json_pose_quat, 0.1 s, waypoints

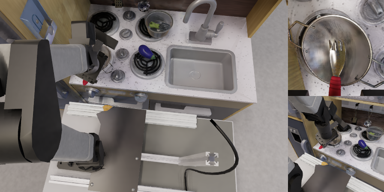R 263 82 111, 39 19 -90, -29 -90 -32, 18. Camera -4 -143 703, 35 3 -94, 10 -100 0
{"arm": {"position": [0.263, 0.082, 0.111], "rotation": [0.134, -0.958, 0.176, -0.180], "gripper": 0.018}}

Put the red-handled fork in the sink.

{"arm": {"position": [0.268, 0.050, 0.165], "rotation": [0.145, -0.948, 0.176, -0.220], "gripper": 0.000}}
